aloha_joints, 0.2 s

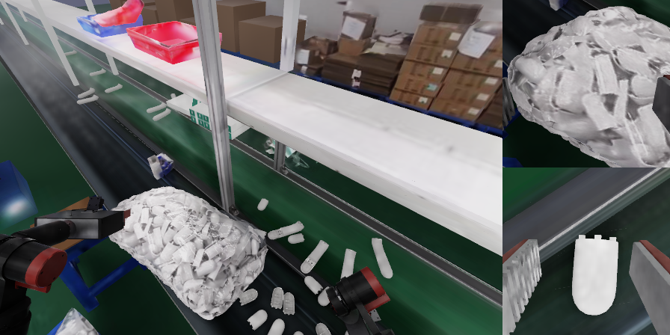R joints 104 -95 -113 -86 -28 106 96, 316 -299 58, 9 -46 -88, -98 -19 0, 46. L joints -90 -87 113 -141 15 93 -16, 512 382 311, 76 0 -65, -1 -100 -1, 70. Torso joints 661. Base. Camera 104 -2 828, 75 1 -66, 0 -100 -1
[-1.572, -1.524, 1.973, -2.458, 0.269, 1.626, -0.274, 1.00, 1.816, -1.666, -1.976, -1.509, -0.488, 1.851, 1.675, 0.66, 0.661, 0.000, 0.000, 0.000]

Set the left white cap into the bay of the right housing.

[-1.572, -1.524, 1.973, -2.458, 0.269, 1.626, -0.274, 1.00, 1.811, -1.663, -1.976, -1.502, -0.487, 1.842, 1.686, 0.67, 0.661, 0.000, 0.000, 0.000]
